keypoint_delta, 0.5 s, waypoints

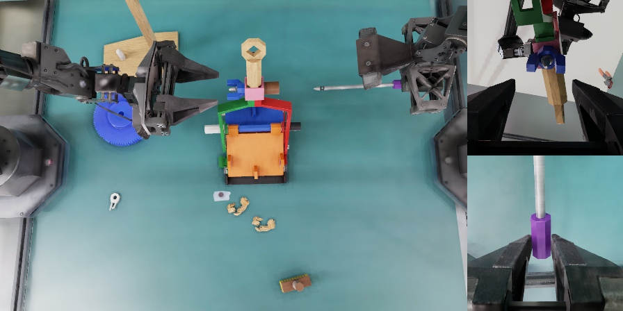R 282 696 292, 2 100 8, -3 -7 100, 14. L -64 597 245, 100 0 -4, 4 17 99, 44. Camera 792, -4 97 22, 100 5 0

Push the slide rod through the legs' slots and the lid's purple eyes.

R492521409501498529502498500 L500500500500500504500499495
